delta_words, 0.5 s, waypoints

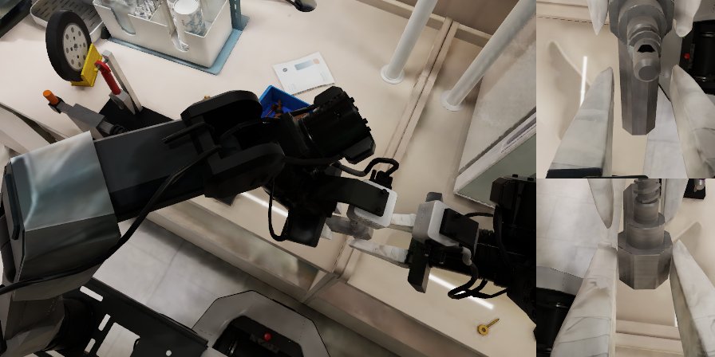R 128 486 129, -82 46 34, 35 -7 93, 28. L 89 489 144, 46 88 -9, -34 9 -94, 34. Camera 695, 0 92 39, 100 0 0

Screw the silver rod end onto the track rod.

R left 9 down 4 away 1 tipaway 1 cw 1 close 28 L left 25 up 37 away 7 tipleft 1 open 5
